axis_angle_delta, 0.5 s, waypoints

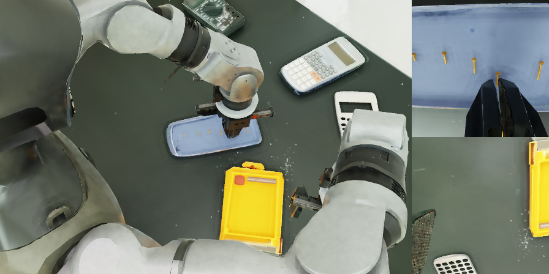R 261 -222 110, -1 -1 -100, -50 86 0, 81. L 305 5 15, -4 -1 -100, 86 -51 -3, 2. Camera 9 -247 695, 33 35 -88, 73 -68 0

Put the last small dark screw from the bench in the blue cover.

right position: 0.0 0.0 0.0; rotation: -0.86 0.01 -0.51 0.1; gripper: 8.2
left position: 0.8 0.5 0.1; rotation: 0.57 -0.82 -0.10 2.0; gripper: 0.0
